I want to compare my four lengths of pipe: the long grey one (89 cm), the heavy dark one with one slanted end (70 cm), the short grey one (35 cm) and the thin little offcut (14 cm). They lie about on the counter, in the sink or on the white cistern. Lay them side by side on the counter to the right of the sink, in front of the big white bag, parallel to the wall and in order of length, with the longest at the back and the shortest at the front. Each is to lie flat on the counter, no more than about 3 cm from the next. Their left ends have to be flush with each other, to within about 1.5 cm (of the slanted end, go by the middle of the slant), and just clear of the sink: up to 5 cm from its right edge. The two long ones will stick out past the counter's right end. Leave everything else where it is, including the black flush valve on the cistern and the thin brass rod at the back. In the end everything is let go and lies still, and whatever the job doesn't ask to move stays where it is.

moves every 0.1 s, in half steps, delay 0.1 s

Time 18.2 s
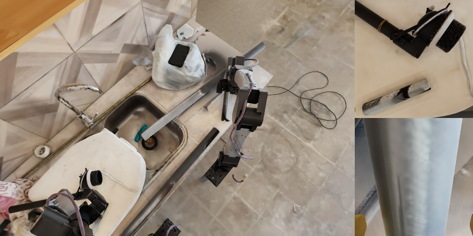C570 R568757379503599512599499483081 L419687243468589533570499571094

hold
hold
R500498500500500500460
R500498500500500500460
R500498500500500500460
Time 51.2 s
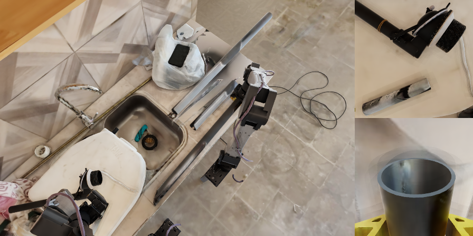C570 R580762367496600493574498432040 L419687243468589533570499571094

R497494497503500497509
R497494497501500498507
R502488501
R503488503
R503488503
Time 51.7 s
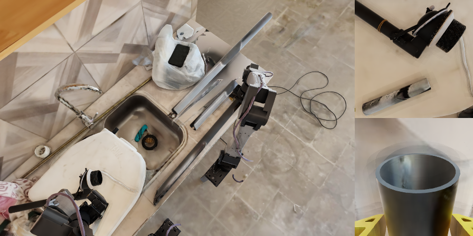C570 R579762367497600493574498432049 L419687243468589533570499571094

R503488503
R503476503
R503464503
R505444504503500497513
R505424510504500498513
R487414497510500495514
R467412477514500493508
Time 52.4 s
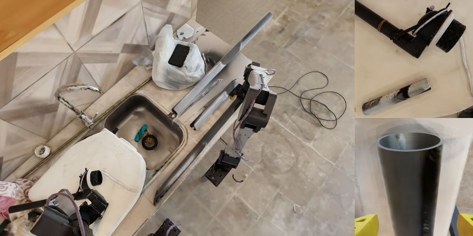C570 R578755365496600491574497432063 L419687243468589533570499571094

R451434455511500494507
R446466437505502494500
R445488432
R462496449497504497500
R464494453501504496500
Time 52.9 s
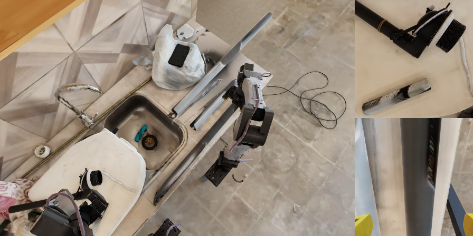C570 R567744355500600498575499434071 L419687243468589533570499571094

R460494445500504494500
R450494436500504494500
R465494454501504496500
R467496453501506496506
R460498445500506494506
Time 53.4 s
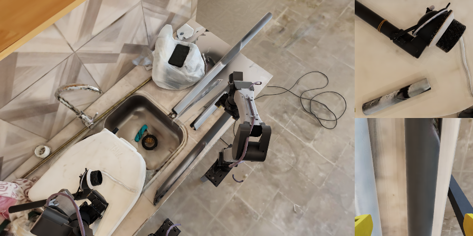C570 R558742345502600501575500434072 L419687243468589533570499571094

R451496434500504494500
R465496452500506494500
R467498453500508494500
R462498446498508493500
R455498435500508494500
